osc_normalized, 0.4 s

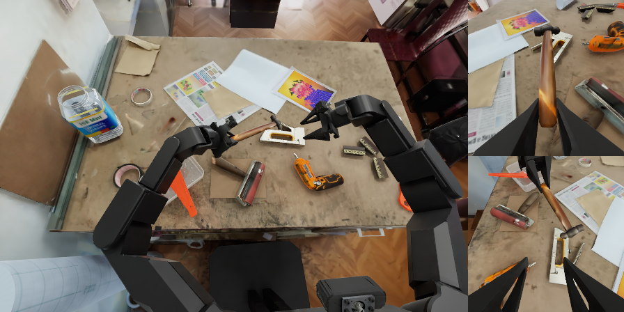R 633 -97 152, 3 73 -68, 100 -4 -1, 54. L 637 143 100, 30 -72 -63, -93 -38 -2, 25. Base. Camera 292 190 765, 39 -6 -92, -7 -100 4

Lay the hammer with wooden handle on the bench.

[-0.021, 0.045, 0.035, -0.011, -0.003, 0.025, -0.05, -0.051, -0.180, -0.002, 0.006, 0.019, -0.264, 0.99, 0.000, 0.000, 0.000]
